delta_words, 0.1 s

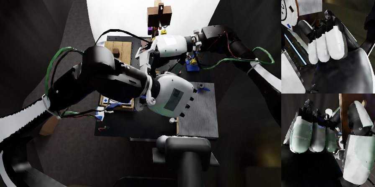R 52 565 270, -37 42 -83, 92 31 -25, 4, tips 40 86 65, 43 60 72, 23 76 1, 39 72 -12, 53 71 -25. L 50 496 193, -17 98 4, 94 18 -29, 29, tips 33 -100 76, 36 -48 83, 15 -76 10, 30 -76 -4, 44 -76 -15. Camera 784, 0 93 36, 100 0 0

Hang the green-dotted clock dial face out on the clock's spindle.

R right 1 tipaway 0 close 4l500500500 L right 2 down 9 away 1 tipaway 1 ccw 1 tipleft 2 open 4t500500500i500499500
